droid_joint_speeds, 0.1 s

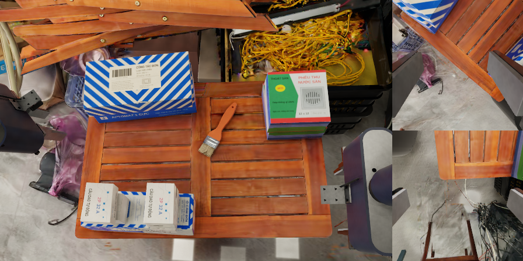R joints 128 -63 -111 -104 41 121 -46, 409 -287 239, 10 1 -99, 99 3 10, 90. L joints 58 73 -60 -96 -32 93 -5, 530 262 223, 25 -25 -94, -70 -71 0, 57. Camera 270 -94 884, 37 9 -93, 8 -99 -7

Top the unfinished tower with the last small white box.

done
